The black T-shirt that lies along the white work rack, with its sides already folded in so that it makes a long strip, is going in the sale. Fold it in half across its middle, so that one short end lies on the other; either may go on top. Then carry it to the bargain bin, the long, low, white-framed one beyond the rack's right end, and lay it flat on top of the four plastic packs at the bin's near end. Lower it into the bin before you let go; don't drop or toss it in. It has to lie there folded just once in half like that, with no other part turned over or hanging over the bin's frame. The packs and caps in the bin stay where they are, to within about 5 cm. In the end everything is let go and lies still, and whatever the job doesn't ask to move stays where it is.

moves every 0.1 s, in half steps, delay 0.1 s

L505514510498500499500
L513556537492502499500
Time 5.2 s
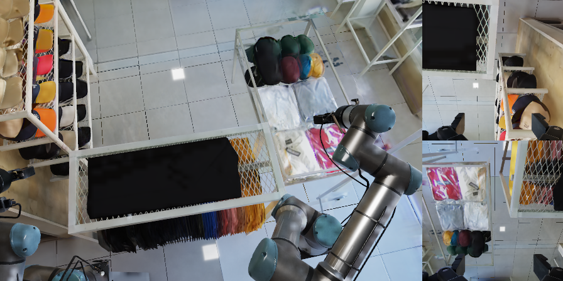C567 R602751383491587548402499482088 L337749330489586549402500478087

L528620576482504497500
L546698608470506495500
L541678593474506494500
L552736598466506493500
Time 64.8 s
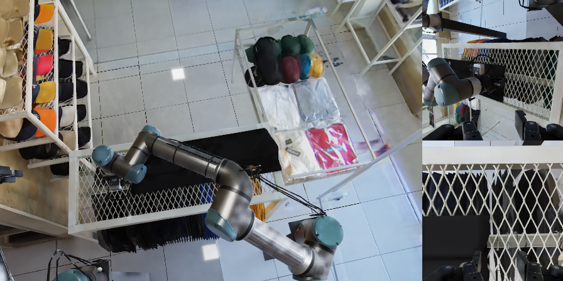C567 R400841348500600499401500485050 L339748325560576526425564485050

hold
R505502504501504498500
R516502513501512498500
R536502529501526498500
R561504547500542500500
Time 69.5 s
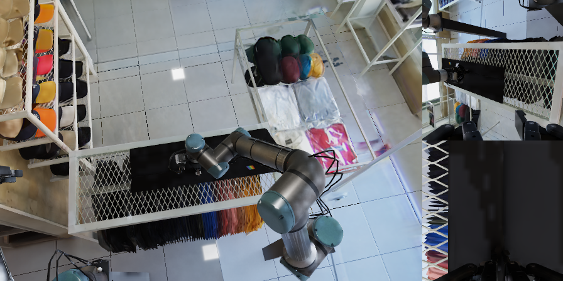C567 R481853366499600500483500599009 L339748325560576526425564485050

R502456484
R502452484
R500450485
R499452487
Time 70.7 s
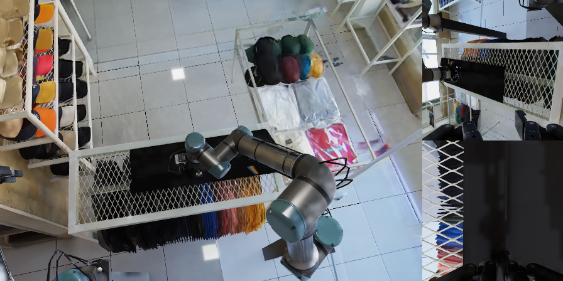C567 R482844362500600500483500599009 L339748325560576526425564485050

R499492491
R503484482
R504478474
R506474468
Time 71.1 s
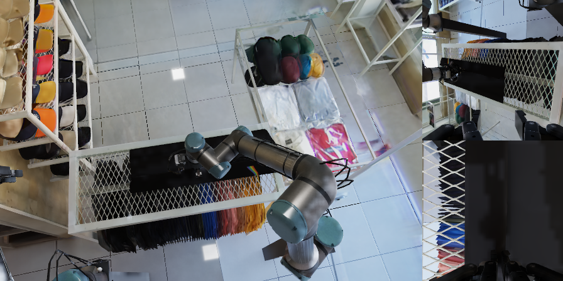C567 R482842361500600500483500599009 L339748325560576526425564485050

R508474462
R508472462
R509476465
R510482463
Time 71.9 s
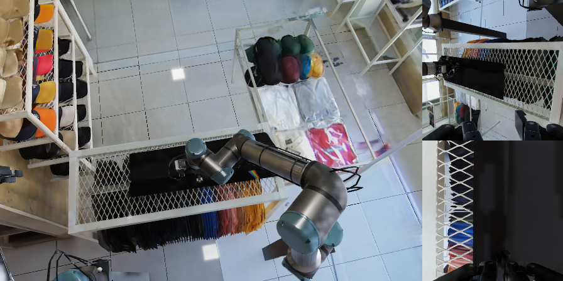C567 R483836353499600500483500599009 L339748325560576526425564485050

R511498451
R510498457
R510506459
R510512459
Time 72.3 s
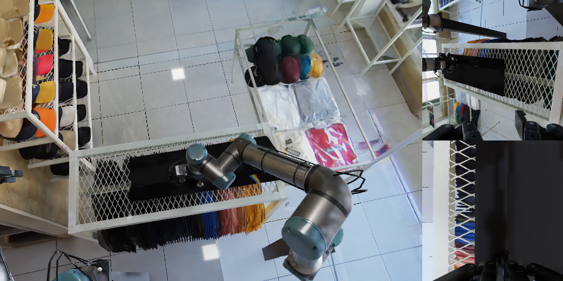C567 R485836347500600500483500599009 L339748325560576526425564485050

R510518459
R510522457
R510524457
R510524459
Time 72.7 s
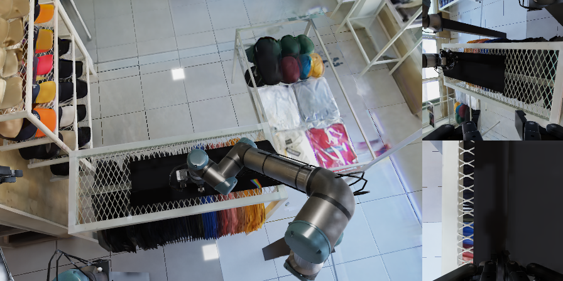C567 R485837342500600500483500599009 L339748325560576526425564485050

R509524461
R507518471
R505520476
R505522481
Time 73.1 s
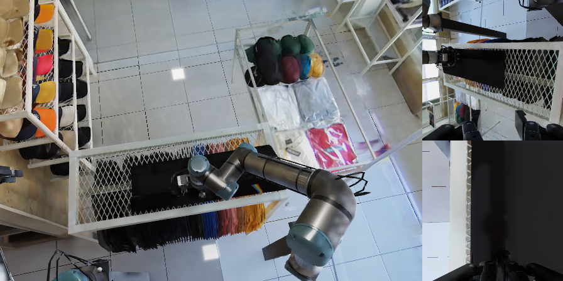C567 R486840338500600500483500599009 L339748325560576526425564485050

R505524483
R504526484
R506528485
R505526487
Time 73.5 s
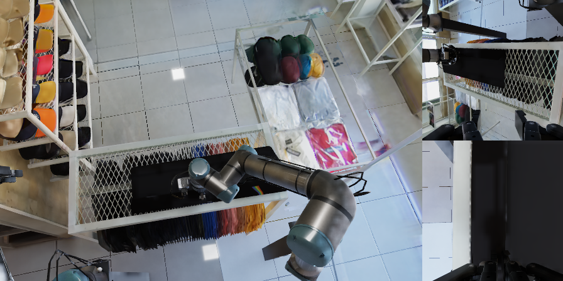C567 R486841336499600500483500599009 L339748325560576526425564485050

R505524487
R504522489
R505522487
R506524485
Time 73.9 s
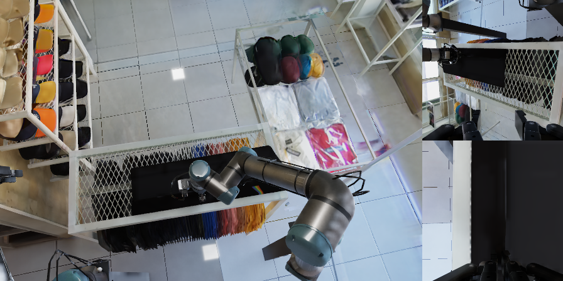C567 R486843335499600501483499599009 L339748325560576526425564485050

R507524483
R507524481
R508524480
R508526480
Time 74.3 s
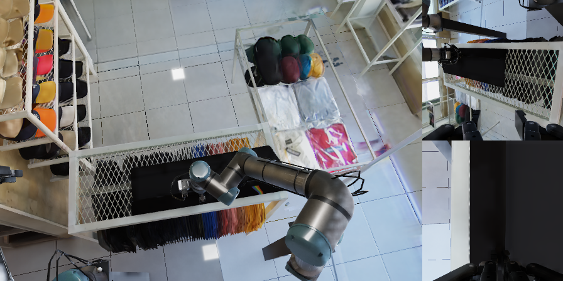C567 R486844336498600502483498599009 L339748325560576526425564485050

R509528478
R509530476
R509530476
R510532474
R510532474
R509534471
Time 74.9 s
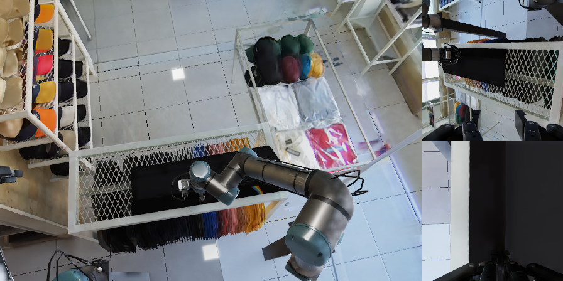C567 R486844336498600502483498599009 L339748325560576526425564485050

R509536471
R510536469
R511536468495500496492
R511536468495500496492
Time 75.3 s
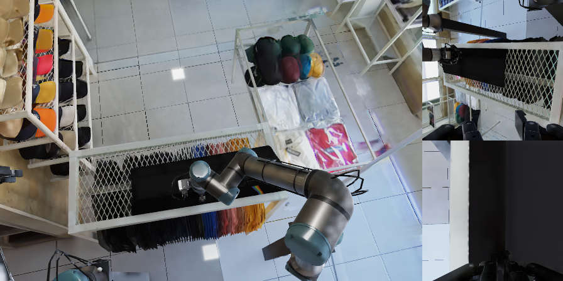C567 R486844336498600502483498599009 L339748325560576526425564485050

R511536468
R511536466
R511534466
R511534466
R511536466
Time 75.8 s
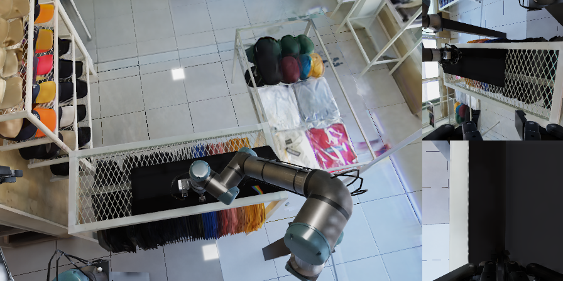C567 R486844336498600502483498599009 L339748325560576526425564485050

R511534466
R511534466
R511532466
R511534466
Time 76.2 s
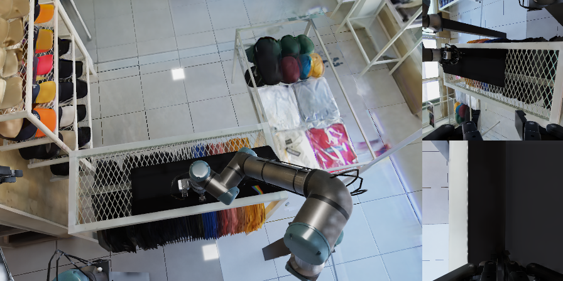C567 R486845336498600502483498599009 L339748325560576526425564485050

R511534466
R512532464
R500500500500500500491
hold
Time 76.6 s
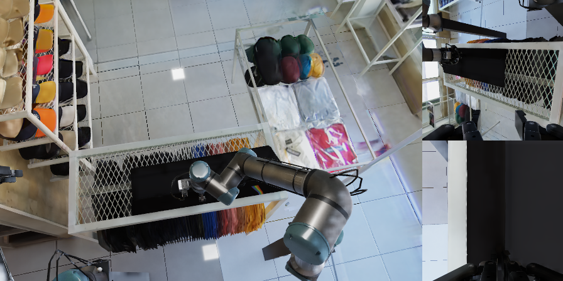C567 R486845336498600502484497599009 L339748325560576526425564485050

R499494504
R499494504
R499496502
R501496503
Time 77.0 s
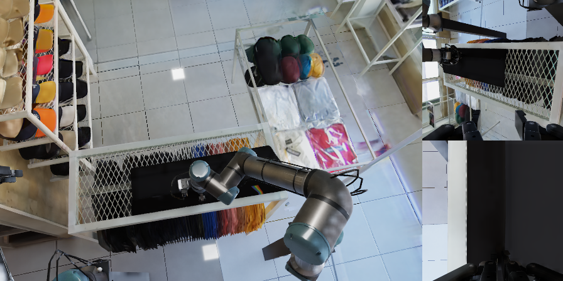C567 R486844337498600502484497599009 L339748325560576526425564485050

hold
hold
hold
hold
hold
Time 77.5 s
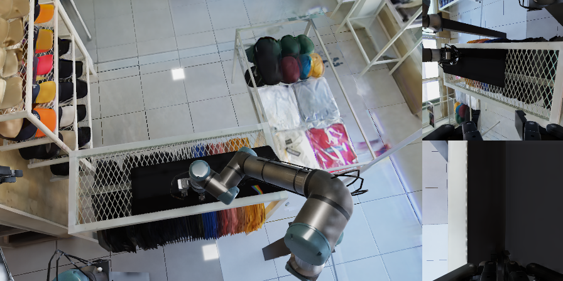C567 R486844337498600502484497599009 L339748325560576526425564485050

hold
hold
hold
hold
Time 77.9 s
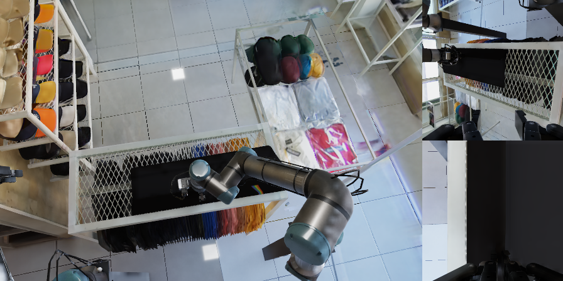C567 R486844337498600502484497599009 L339748325560576526425564485050

hold
R500492506
R497484514
R496474522498500499492
R494466528
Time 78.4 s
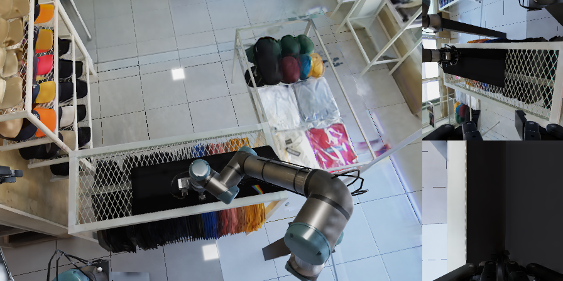C567 R486843338499600502484498599009 L339748325560576526425564485050

R494462532496498499492
R494460532
R494460532
R493462529499500497491
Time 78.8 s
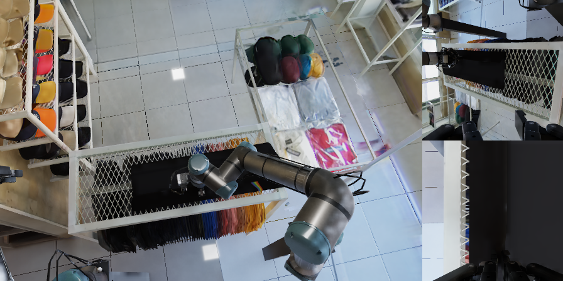C567 R486839341499600501483499599009 L339748325560576526425564485050

R493460529
R494458528
R494456528
R494454528
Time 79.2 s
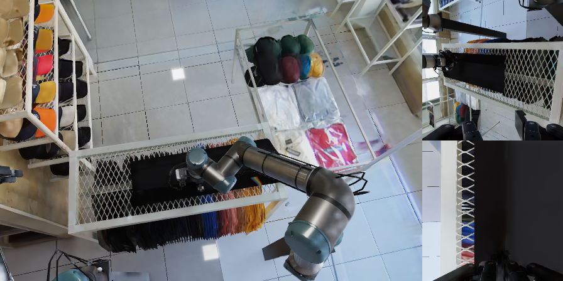C567 R485835344500600500483500599009 L339748325560576526425564485050

R494454526
R495456524
R497460507
R500464494
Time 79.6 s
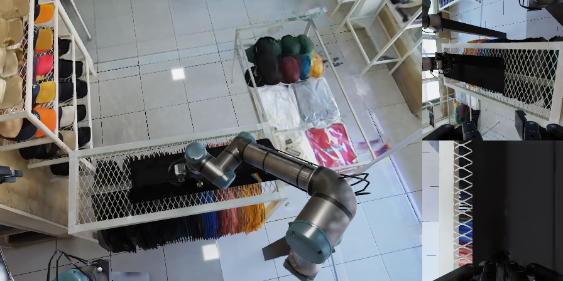C567 R484830347500600500483500599009 L339748325560576526425564485050

R502476477
R505488465
R506498457
R509506454
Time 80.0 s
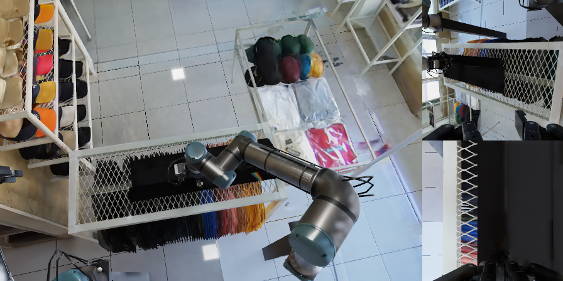C567 R485827345500600501483500599009 L339748325560576526425564485050

R508508452
R508508452
R507508454
R506508462
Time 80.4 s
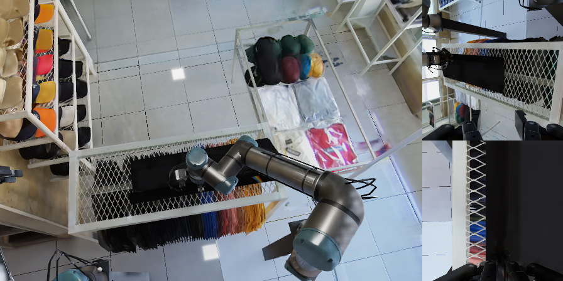C567 R486828340500600500483500599009 L339748325560576526425564485050

R507512466
R505514470
R505516472
R504518474
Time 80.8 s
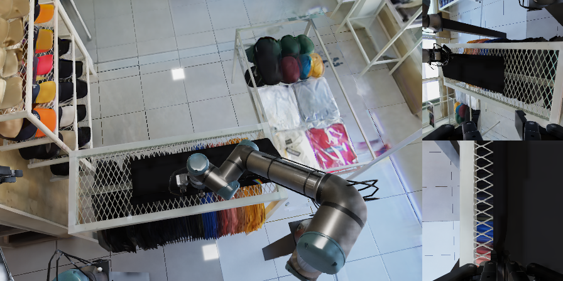C567 R487829336500600500483500599009 L339748325560576526425564485050

R503518475
R504516478
R504514480
R503514482
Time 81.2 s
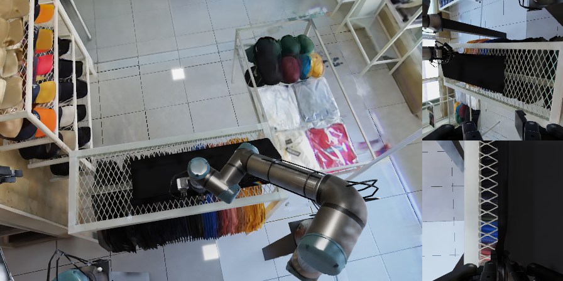C567 R487831333500600500483500599009 L339748325560576526425564485050

R502512484
R501510486
R501510487
R501508487
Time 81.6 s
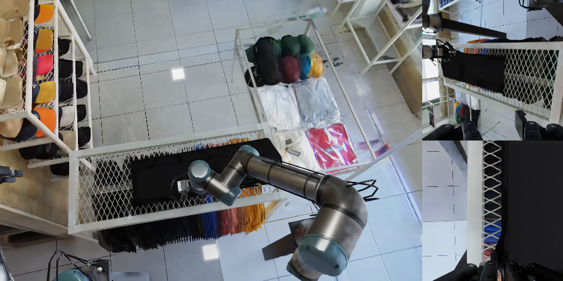C567 R488833331500600501483500599009 L339748325560576526425564485050

R500508489
R502508490
R502508490
R501506492
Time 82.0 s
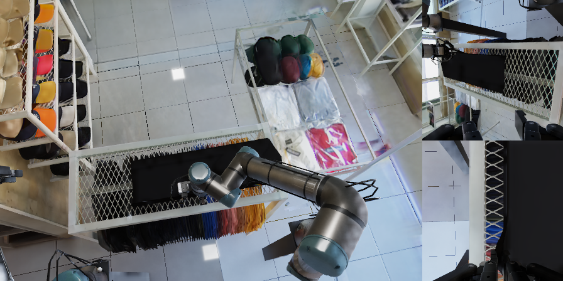C567 R488834330500600501483499599009 L339748325560576526425564485050

R501506492
R501506492
R501506492
R501506492
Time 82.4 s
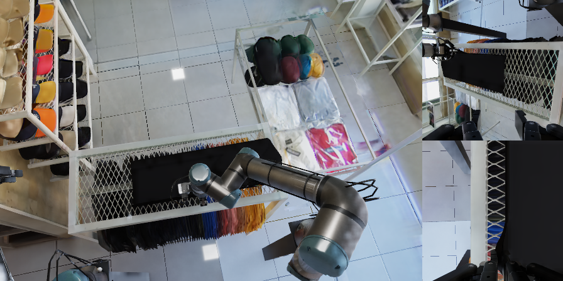C567 R488835329500600501483499599009 L339748325560576526425564485050

R500506494
R500506494
R500506494
R499506491
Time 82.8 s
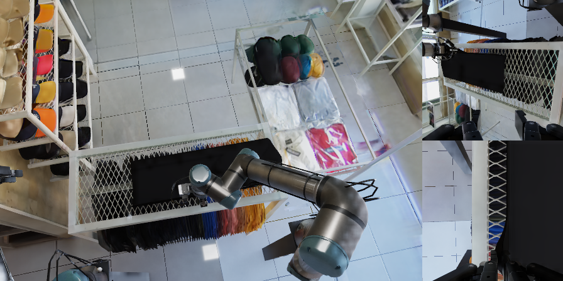C567 R488835328500600501483499599009 L339748325560576526425564485050

R500506494
R500504494
R500504496
hold
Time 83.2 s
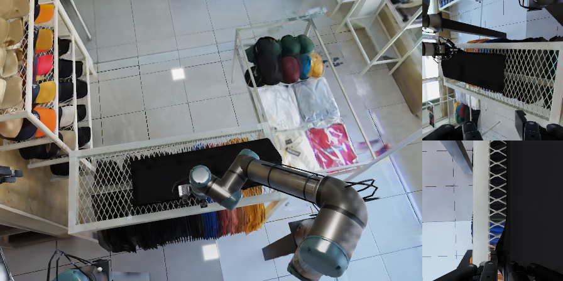C567 R488836328500600501483499599009 L339748325560576526425564485050

hold
hold
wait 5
R501508496
R502514490
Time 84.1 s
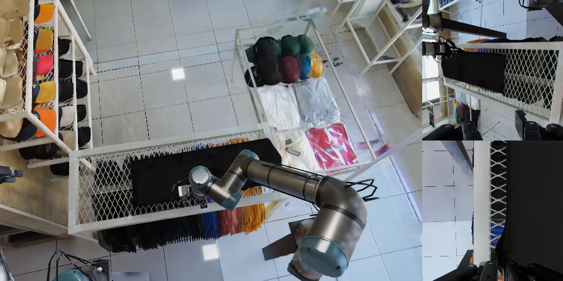C567 R488836327500600501483499599009 L339748325560576526425564485050

R503520486
R504524484
R504524484
R504524484
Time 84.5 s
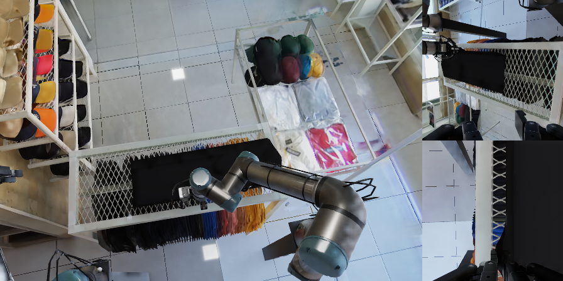C567 R488838326500600501483499599009 L339748325560576526425564485050

R506524485
R503520488
R503518488
R502516490
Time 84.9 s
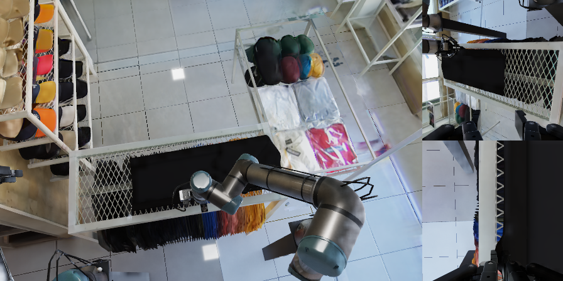C567 R489841324500600501483499599009 L339748325560576526425564485050

R502514490
R501514492
R501512492
R502512494
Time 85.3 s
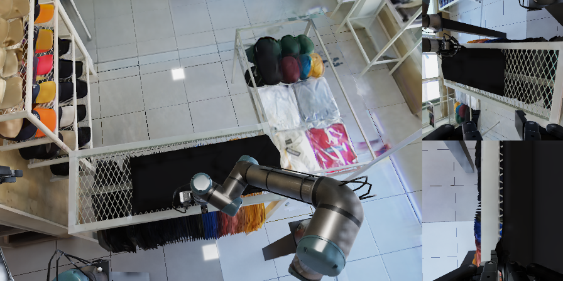C567 R489843323500600501483499599009 L339748325560576526425564485050

R502510494
R502508494
R502508494
R502508494
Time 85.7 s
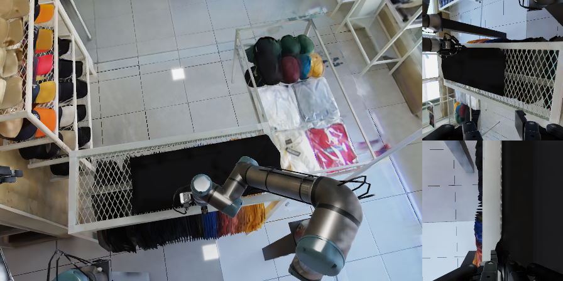C567 R489844322500600501483499599009 L339748325560576526425564485050

R501508496
R501508496
R501508496
R501506496
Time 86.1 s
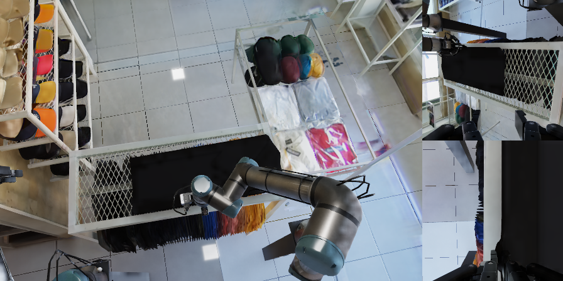C567 R489845322500600501483499599009 L339748325560576526425564485050

R502506494
R502506494
R502508494
R501506496
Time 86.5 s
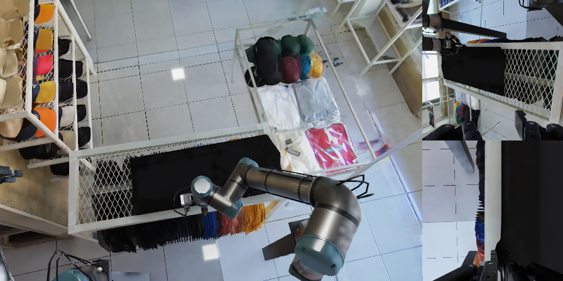C567 R490846321500600501483499599009 L339748325560576526425564485050

R501504498
hold
hold
hold
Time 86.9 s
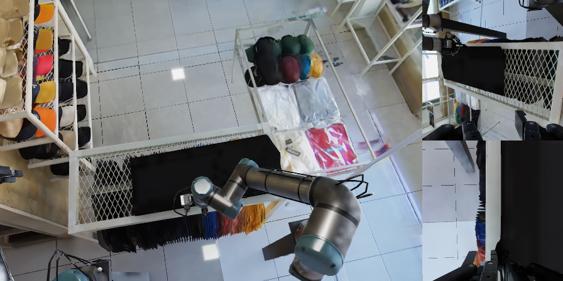C567 R490846321500600501483499599009 L339748325560576526425564485050

R500488500498500499540
R500476500500500500540
R500464500500500500540
R497454501499500502540
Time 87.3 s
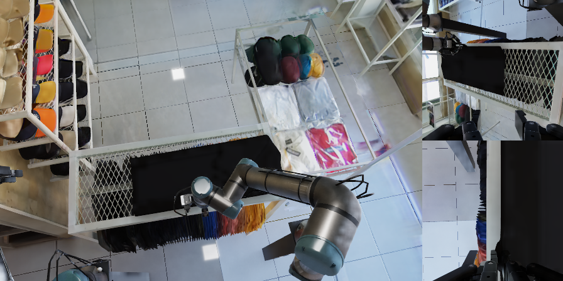C567 R490846320501600500483500599017 L339748325560576526425564485050

R497450501499500502526
R497448501499500502511
R497446501
R497452503
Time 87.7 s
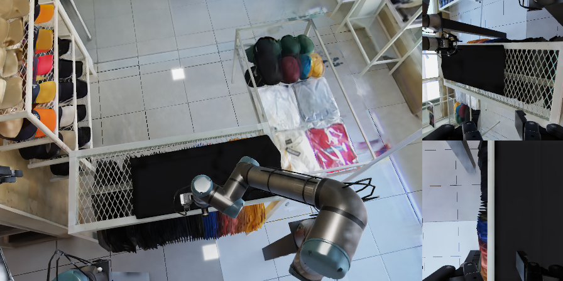C567 R490840320500600500483500599049 L339748325560576526425564485050

R499462504
R499474504
R499484504
R499490502
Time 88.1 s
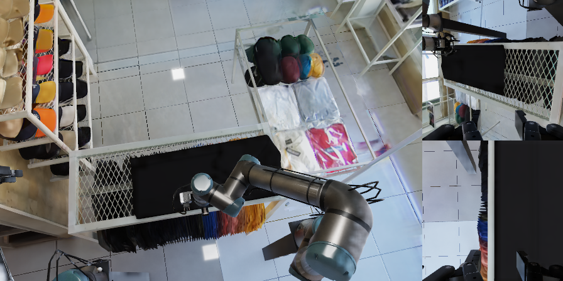C567 R490836320500600500483500599050 L339748325560576526425564485050

R497492501
R497494501
R497496501
hold
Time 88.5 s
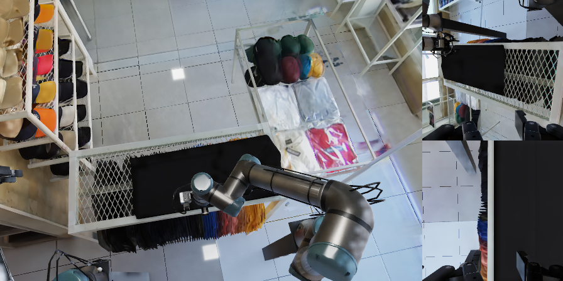C567 R490835320500600500483500599050 L339748325560576526425564485050

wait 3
R501502503
R506504507500496500500
R509504514500494500500
R517506524500490500500
R524508533501486498500
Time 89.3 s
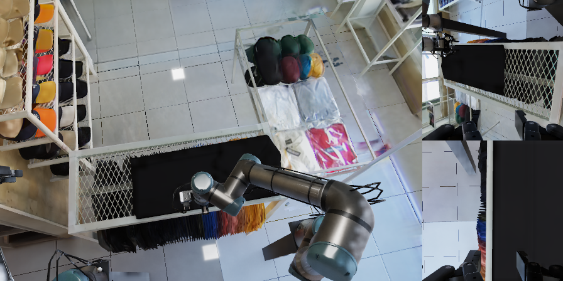C567 R490835321500600500482500598050 L339748325560576526425564485050

R530508544500482500500
R537510553500478500500
R546510563500474500500
R554512570500470500500
